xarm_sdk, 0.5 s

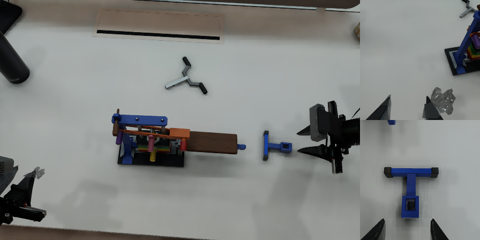R 436 -281 58, 7 69 -72, 100 -9 1, 42. L 287 286 209, 80 -14 -58, -18 -98 0, 32. Camera 149 0 765, 42 2 -91, 5 -100 0
right.set_servo_cartesian([436.4, -280.9, 58.0, 179.4, -44.1, 85.5])
right.set_gripper_position(396)
left.set_servo_cartesian([287.3, 286.0, 209.5, -179.8, -54.8, -10.4])
left.set_gripper_position(301)

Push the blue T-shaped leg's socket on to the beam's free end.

right.set_servo_cartesian([435.4, -282.6, 54.2, 180.2, -43.3, 84.8])
right.set_gripper_position(387)
left.set_servo_cartesian([287.3, 285.9, 209.5, -179.8, -54.8, -10.5])
left.set_gripper_position(311)
